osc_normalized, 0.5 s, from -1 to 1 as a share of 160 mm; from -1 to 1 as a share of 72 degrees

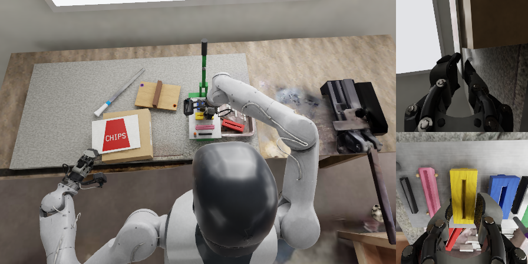R 482 5 73, 0 25 -97, 100 -2 -1, 33. L 327 515 73, 88 -43 -18, -16 8 -98, 5. Camera 57 57 1015, 34 -1 -94, -6 -100 -1

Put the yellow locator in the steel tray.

[-0.037, -0.051, 0.182, -0.001, 0.006, -0.008, 0.64, -0.001, 0.002, 0.110, -0.054, -0.105, 0.005, 1.00]
